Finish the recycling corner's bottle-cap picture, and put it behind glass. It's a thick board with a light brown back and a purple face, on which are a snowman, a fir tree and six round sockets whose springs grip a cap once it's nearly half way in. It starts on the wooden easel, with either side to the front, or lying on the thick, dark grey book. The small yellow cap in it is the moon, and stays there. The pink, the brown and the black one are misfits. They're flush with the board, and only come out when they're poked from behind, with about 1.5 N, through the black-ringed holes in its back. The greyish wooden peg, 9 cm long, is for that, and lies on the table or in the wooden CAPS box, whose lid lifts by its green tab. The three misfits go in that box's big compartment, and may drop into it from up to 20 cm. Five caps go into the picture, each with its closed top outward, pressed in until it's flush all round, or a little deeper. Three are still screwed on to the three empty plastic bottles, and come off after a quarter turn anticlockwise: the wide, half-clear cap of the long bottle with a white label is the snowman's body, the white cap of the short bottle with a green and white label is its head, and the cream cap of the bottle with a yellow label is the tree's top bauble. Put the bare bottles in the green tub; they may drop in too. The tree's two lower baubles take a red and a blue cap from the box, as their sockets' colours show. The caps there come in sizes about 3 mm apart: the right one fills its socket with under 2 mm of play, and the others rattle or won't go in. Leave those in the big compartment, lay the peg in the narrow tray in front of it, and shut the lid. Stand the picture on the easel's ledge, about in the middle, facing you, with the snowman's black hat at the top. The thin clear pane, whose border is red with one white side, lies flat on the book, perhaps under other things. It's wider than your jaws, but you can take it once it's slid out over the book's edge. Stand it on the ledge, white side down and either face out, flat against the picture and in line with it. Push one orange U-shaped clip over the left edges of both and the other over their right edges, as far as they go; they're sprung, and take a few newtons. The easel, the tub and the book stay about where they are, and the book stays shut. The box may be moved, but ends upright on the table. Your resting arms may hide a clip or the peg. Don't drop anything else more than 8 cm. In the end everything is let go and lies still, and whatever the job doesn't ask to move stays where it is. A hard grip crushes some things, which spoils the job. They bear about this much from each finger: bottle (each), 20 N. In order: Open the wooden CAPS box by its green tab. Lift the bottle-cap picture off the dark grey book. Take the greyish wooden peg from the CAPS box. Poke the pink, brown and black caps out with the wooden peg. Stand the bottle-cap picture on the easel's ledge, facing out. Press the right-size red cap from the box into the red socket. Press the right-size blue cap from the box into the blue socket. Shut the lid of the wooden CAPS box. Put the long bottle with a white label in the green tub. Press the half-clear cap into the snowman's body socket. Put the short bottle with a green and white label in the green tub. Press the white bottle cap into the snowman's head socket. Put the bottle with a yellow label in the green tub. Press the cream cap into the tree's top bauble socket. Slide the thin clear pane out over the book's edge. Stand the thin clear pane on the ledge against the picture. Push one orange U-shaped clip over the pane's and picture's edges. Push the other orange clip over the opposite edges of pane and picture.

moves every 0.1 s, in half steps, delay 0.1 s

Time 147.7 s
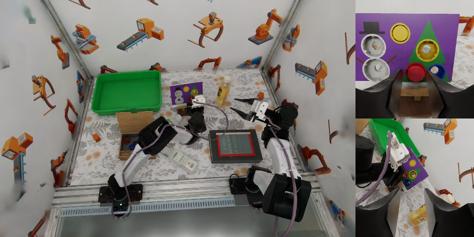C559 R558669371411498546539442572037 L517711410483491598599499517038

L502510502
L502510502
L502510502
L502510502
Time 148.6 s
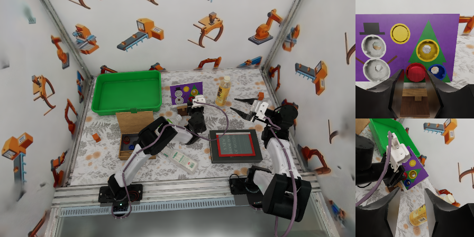C559 R558669371411498546539442572037 L517712410483491598599500517031

L502510508498502502490
L500510510498500502490
L500512510498500502490
L499512512498500502491
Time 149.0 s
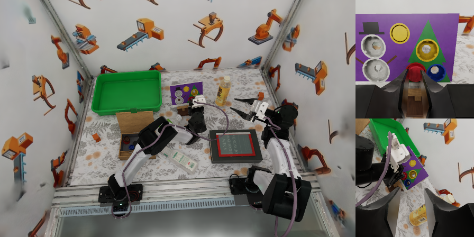C559 R558669371411498546539442572037 L518712410483491598599500517016

L499514514498500502493
L499512514498500502495
L497514514498500502495
L497516514
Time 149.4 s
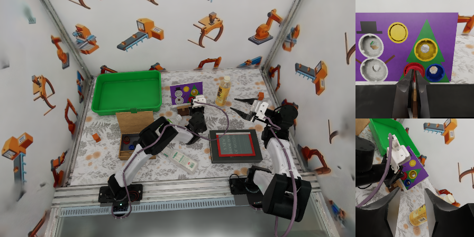C559 R558669371411498546539442572037 L518712410483491598599500517001

L495516516
L495516518496500504500
L493514518
L491514520496500502505
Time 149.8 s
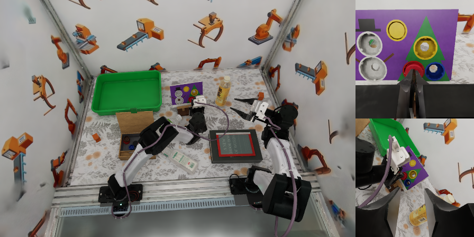C559 R558669371411498546539442572037 L518713410483491598599500517000

L491516522
L491516522
L495516518
L497516516
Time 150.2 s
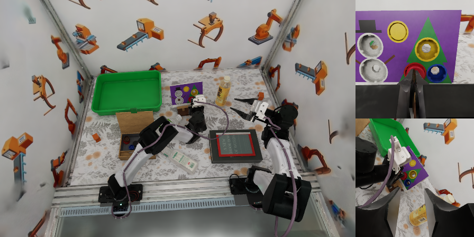C559 R558669371411498546539442572037 L518713411482491598598501518000

L497516514
L497516514
L497514514
L497514514
L498510510
L500506506
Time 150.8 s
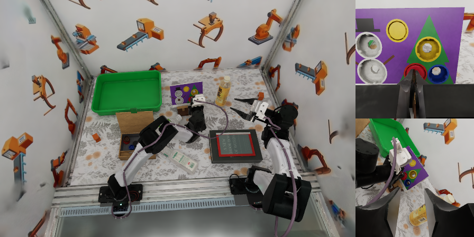C559 R558669371411498546539442572037 L517714413482492598598501518000

L500504502
L500504502
L500504502
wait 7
L503494482
L508484462
L500488446494506500500
L491490432490508496500
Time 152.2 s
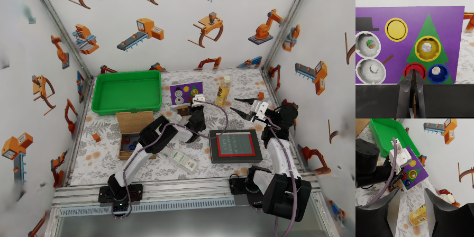C559 R558669371411498546539442572037 L517716412484493598599502517000

L470492423480516497540
L458488420474524497540
L441496397464530504526
L431492387460532506500
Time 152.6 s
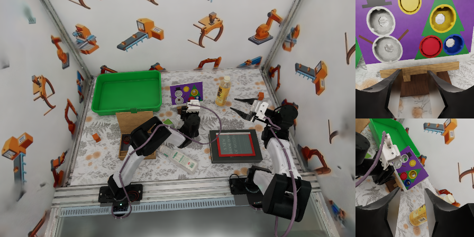C559 R558669371411498546539442572037 L510721402493507599599509506040

L422482374458530508500
L416478372458528508500
L408484368455524512500
L402494363453522516500
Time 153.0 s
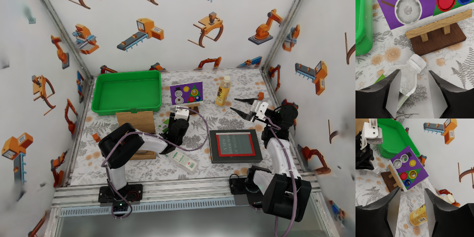C559 R558669371411498546539442572037 L497721383509532594598515485042

L398498365451518516500
L392500367449516516500
L390500377449512512500
L387502383449510512500
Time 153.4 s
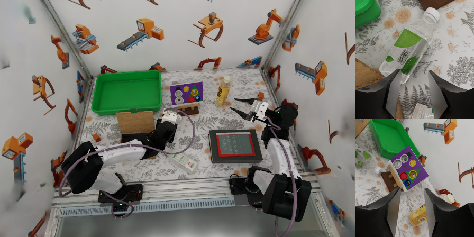C559 R558669371411498546539442572037 L483717365517556581595513471042

L389504399452506508500
L392502413454504506500
L394496445464500502500
L399484473474498499500
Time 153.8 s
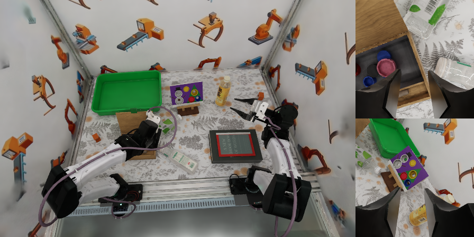C559 R558669371411498546539442572037 L464718352515576563595506470042

L394478501486488495500
L389478517496480496500
L411494516502486500500
L433506515506492504500
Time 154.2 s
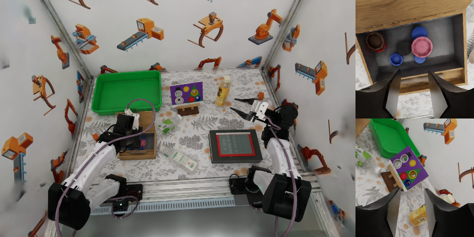C559 R558669371411498546539442572037 L444719350508585551599498489042

L467508515510504506500
L485512511512510507500
L493512512512512509500
L497506516516510509500
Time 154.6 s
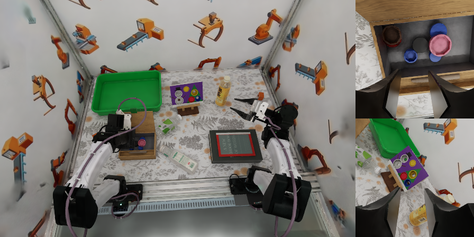C559 R558669371411498546539442572037 L438722349507587548600496494042

L495498524518508509500
L495494526520508509500
L495490528520508509500
L495490528520506511500
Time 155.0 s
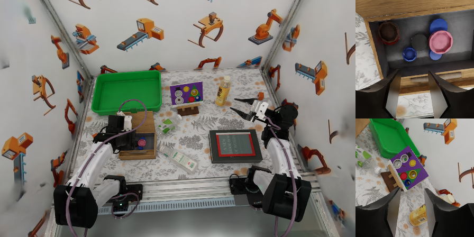C559 R558669371411498546539442572037 L439723348508588547600495492042

L493490526520506511500
L493490526520506511500
L493488526520504509500
L493486524518502507500
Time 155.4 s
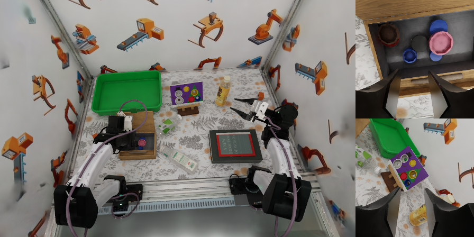C559 R558669371411498546539442572037 L438724349508587548599496491042

L495486520514502507500
L497492512508502504500
L500498504
hold
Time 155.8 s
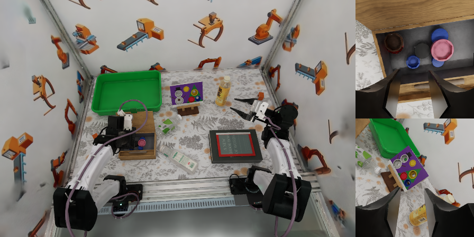C559 R558669371411498546539442572037 L438722352506584554599500489042

hold
hold
L500510502
L500522506
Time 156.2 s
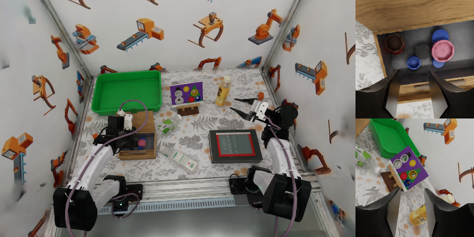C559 R558669371411498546539442572037 L438722352506584555599500489042

L498526506
L498526506
L498522508
L500520508
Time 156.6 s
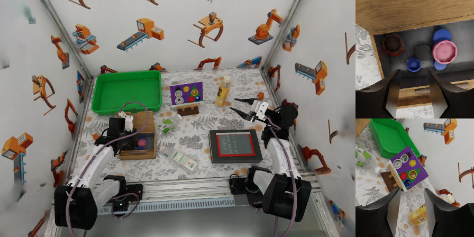C559 R558669371411498546539442572037 L438726352506584554599501489042

L500522508
L500526506
L500526504
L500524502
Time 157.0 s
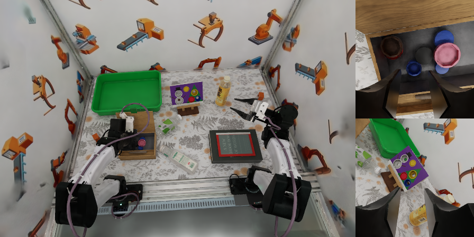C559 R558669371411498546539442572037 L438729353506584555599501488042

L500520504
L500518504
L500520502
L500522500
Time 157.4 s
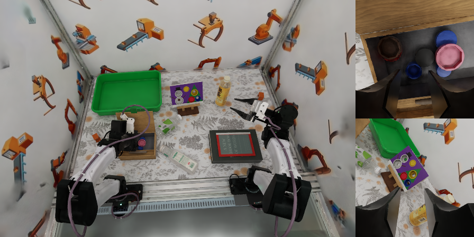C559 R558669371411498546539442572037 L438731353506583555599501488042

L498518500
L500510500
L500506502
L498506500
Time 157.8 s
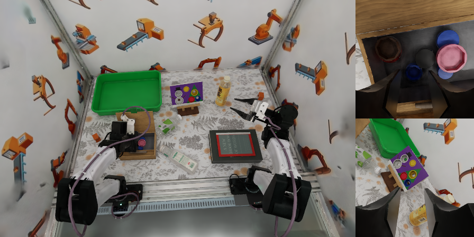C559 R558669371411498546539442572037 L438733353506583555599501488042

L500506500
L498506498
L498506498
hold
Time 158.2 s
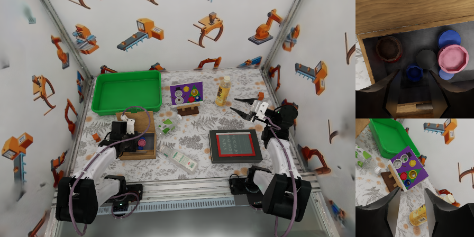C559 R558669371411498546539442572037 L437734353505584555599501489042

hold
L504500500
hold
L502500500498500498495
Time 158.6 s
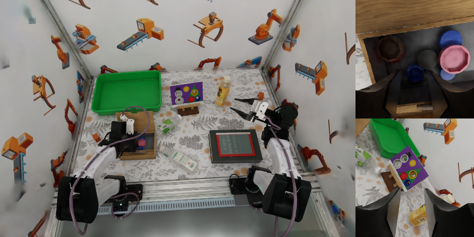C559 R558669371411498546539442572037 L437734353505584554599501489042

L502500500498500500495
L502500500500500500490
L500498498500500500490
L500498498500500500490
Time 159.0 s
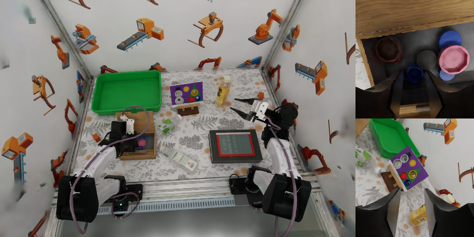C559 R558669371411498546539442572037 L437734353506584554599500489033

L500498498500500500490
L500498498500500500490
L500498498500500500490
L500498498500500500495
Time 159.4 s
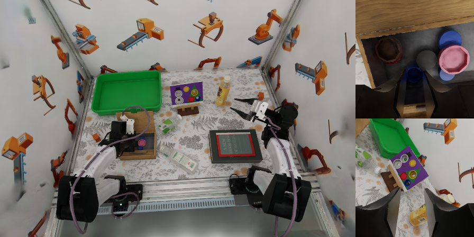C559 R558669371411498546539442572037 L437734353506584554599500489025

L500498498500500500495
L500498500500500500495
L500498498500500500505
hold
hold
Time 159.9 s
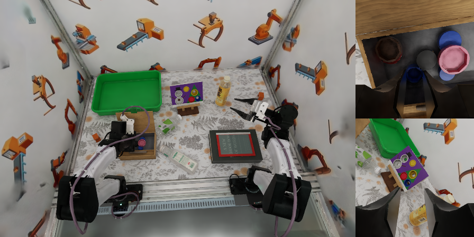C559 R558669371411498546539442572037 L437734353506584554599500489025

hold
hold
hold
hold
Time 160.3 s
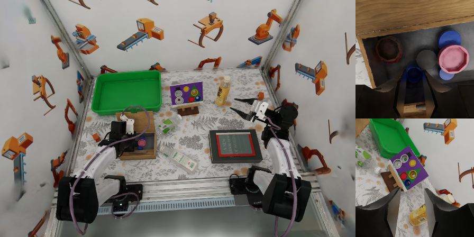C559 R558669371411498546539442572037 L437734353506584554599500489025

hold
hold
R493496514485516521508 L500486492494500500500
R489492526470532543508 L499472484490500502500
R471488523461534564505 L504454490492500498500
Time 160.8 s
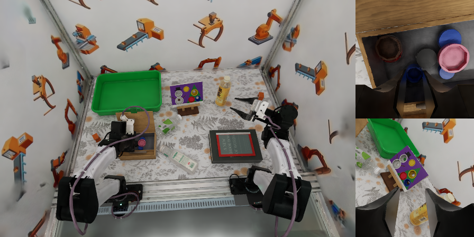C559 R557669372413496549543447573042 L437733352506585553599500489025

R459478516462532578500 L512442501498500496500
R454474508466522585500 L530440509501502486500
R454468504470516589500 L550442510501502476500
R450490506466508577500 L572444509498502466500
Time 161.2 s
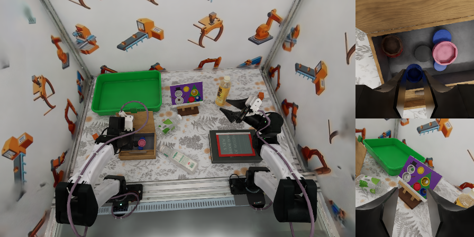C559 R548671372421482559562482577044 L439725353508585553599498488025

R442514507463502566500 L586446506496502458500
R445514513470498547500 L602442507490504450500
R451504514480496533500 L610440505487504445500
R473476513497500522500 L618436507483506443500
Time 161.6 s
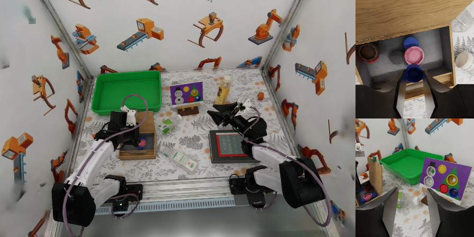C559 R536678374425478562560517578044 L450717355525582552597480484025

R486462509507502516500 L620432510481508443500
R492452508511502513500 L619428516477508445500
R492452508514502511500 L619426522475510445500
R492458506512500509500 L619424526472510447500
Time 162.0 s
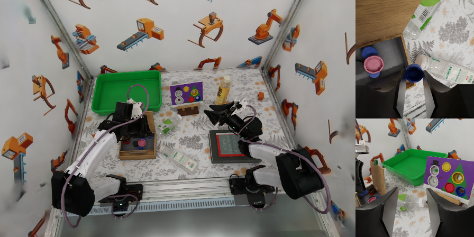C559 R534679375426477564559523577044 L466707357547576544588456482025

R494464502512500509500 L617424527472512447500
R496466502510500508500 L617426531470514449500
R496466500512500509500 L614428535468514448500
R496466500510500506500 L614430539468516450500
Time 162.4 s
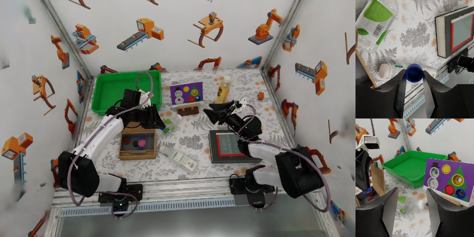C559 R533678376427476564559523577044 L482697363566568532574435484025

R498470500510500506500 L612432541468516450500
R500478500506500504500 L612434543468518450500
R500488498 L610434545466520450500
L608434547466520452500
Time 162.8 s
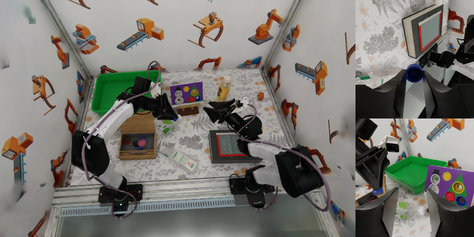C559 R533675376427472563559521578044 L497690371581557517559419492025

L606436545466522452500
L602438543468524454500
L598442545468524456500
L586454544476522465500
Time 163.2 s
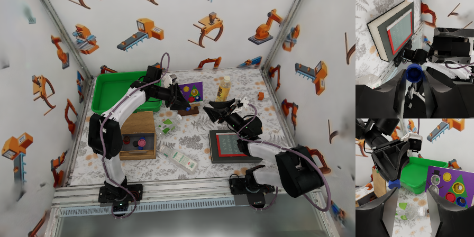C559 R533674376428471563559522578044 L512682379591542501542409501025

L576466542483518471500
L551478524489514479500
L532488511493510486500
L518494503494506490500
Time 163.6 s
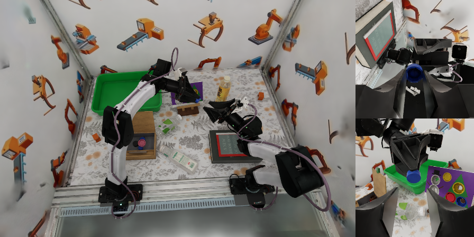C559 R533674376427471563559522578044 L522678385595531493532405506025

L514496505496506492500
L514500505498504494500
L514502505498504494500
L512504505498504496500
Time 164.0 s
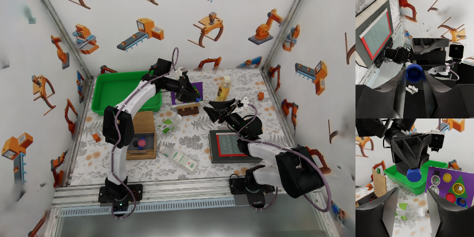C559 R533674376428471562559521578044 L522677385595529492530405507025

L510504502
L506500502
L500498500
hold
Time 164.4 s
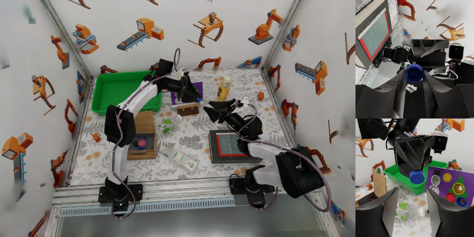C559 R533674376428471563559521578044 L524678386596528490528404508025

hold
hold
hold
R496500508
R489498518
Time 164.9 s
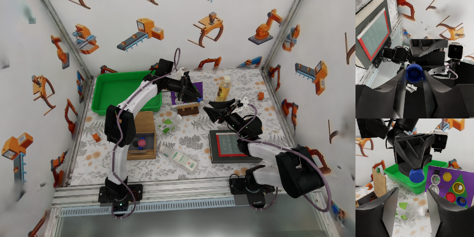C559 R533674376427471563559522578044 L524678386596527490528404507025

R485502523
R483510529
R487512523
R489504520
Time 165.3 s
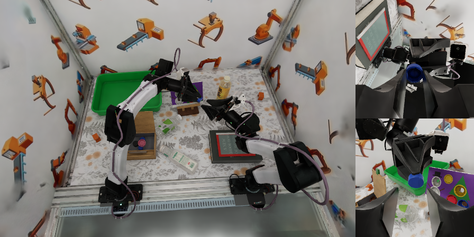C559 R530674379427472562558523578044 L524678386596527490528404507025

R491498516
R491496516
R491498514
R491500514
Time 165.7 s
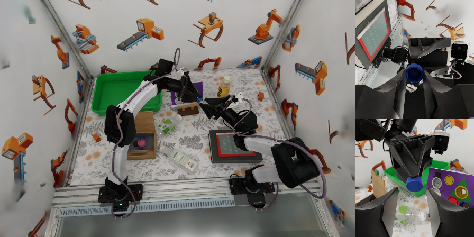C559 R528674380427473562558524578044 L524678386596527490528404507025

R491500514
R491500514
R495500512
R500502510
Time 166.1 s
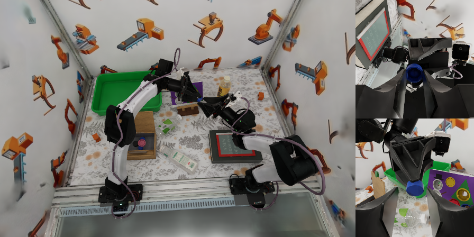C559 R527673382427472562557524578044 L524678386596527490528404507025

R502502508504504498500
R502504506
R502504506
R500504506
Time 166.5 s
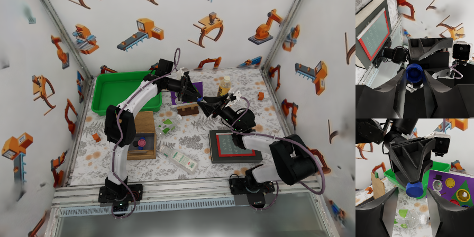C559 R527673382427472563558524578044 L524678386596527490528404507025

R500504506
hold
hold
R500496500
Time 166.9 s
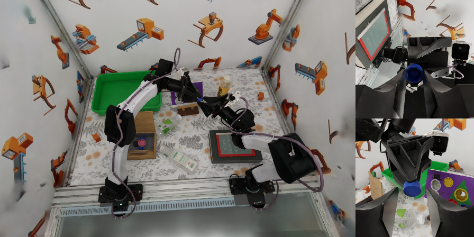C559 R527674383428472563559523578044 L524678386596527490528404507025

hold
hold
R500500500500500500495
R500502500500500500495
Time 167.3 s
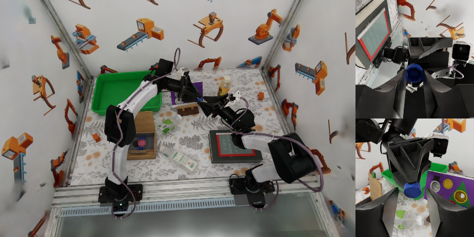C559 R527674383428471563559522578043 L524678386596527490528404507025

R500502500500500500490
R500502500500500500490
R500502498500500500490
R500500498500500500490
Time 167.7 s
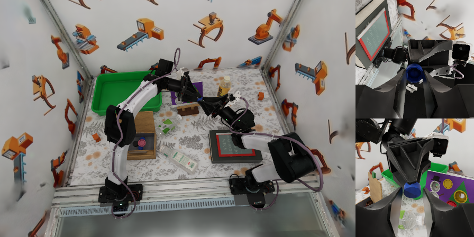C559 R527674383428471563559522578031 L524678386596527490528404507025

R500502500498500500490
R502502500498500500490
R500502500498500500495
R500502500498500500495
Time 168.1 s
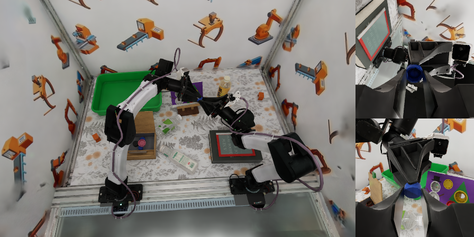C559 R527673383428471563559522578026 L524678386596527490528404507025

R502502500498500500495
R500502500498500500505
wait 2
L500500500500500500520
L500500500500500500520
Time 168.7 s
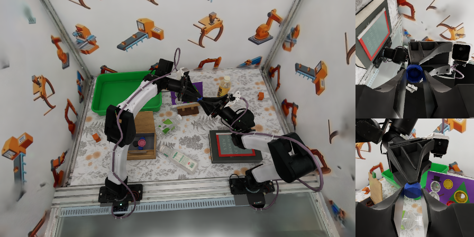C559 R527674383428471563559522578026 L524678386596528490528404507029

L500500500500500500512
hold
hold
hold
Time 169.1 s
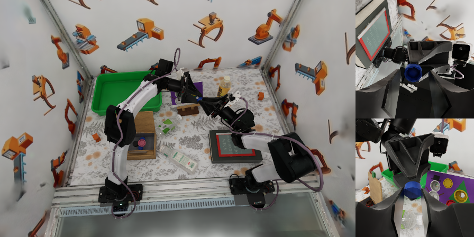C559 R527674383428472563559522578026 L524678386596528490528404507044

hold
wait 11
R520520501492508500500 L466512500494500510500
R538540502484518497500 L430526501487500521500
R556598537461552482500 L387554517502494550500
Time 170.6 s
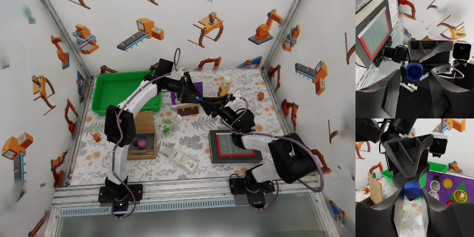C559 R527674382428472564560523577026 L522677385595529489530405507044

R567656575439584467500 L352586537516486577500
R554670591436588451500 L340602535518484585500
R540666584443582439500 L339600519514486585500
R528632581457570436500 L342590507508488578500
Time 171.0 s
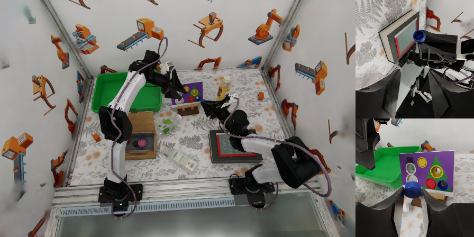C559 R531688391450496586582530549026 L503681393584555503555416500044

R519610573467560434500 L342574507509488574500
R499590568477540443500 L336558504507488572500
R481576563482526451500 L332542500509490572500
R487568559488516463500 L328530490505492574500
